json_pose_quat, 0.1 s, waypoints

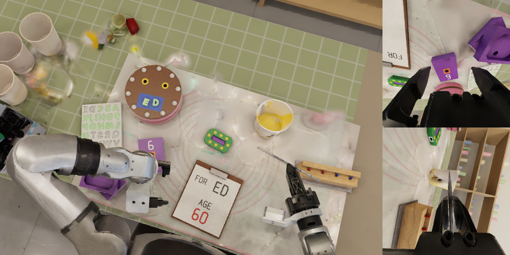R 264 -157 91, 84 50 -19, 7 25 97, 8. L 171 149 59, 10 11 -99, -20 98 9, 79. Camera 78 9 924, 24 8 -97, 31 -95 0
{"right": {"position": [0.264, -0.157, 0.091], "rotation": [0.362, 0.320, 0.703, 0.522], "gripper": 0.008}, "left": {"position": [0.171, 0.149, 0.059], "rotation": [0.058, -0.096, 0.992, 0.051], "gripper": 0.079}}

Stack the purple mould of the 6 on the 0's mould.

{"right": {"position": [0.265, -0.157, 0.091], "rotation": [0.364, 0.319, 0.706, 0.517], "gripper": 0.000}, "left": {"position": [0.180, 0.141, 0.059], "rotation": [0.099, -0.203, 0.974, 0.022], "gripper": 0.080}}
